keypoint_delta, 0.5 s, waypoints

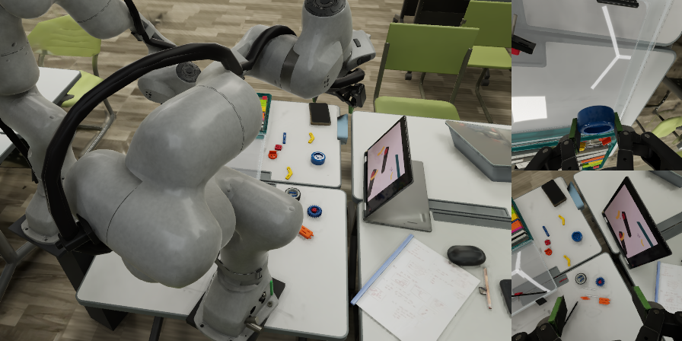R 190 569 831, 22 88 42, 88 1 -48, 87. L -238 878 1084, -18 92 34, -98 -14 -14, 47. Camera 962, 0 69 72, 100 0 0

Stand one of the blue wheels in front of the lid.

L510484431517510415436505383
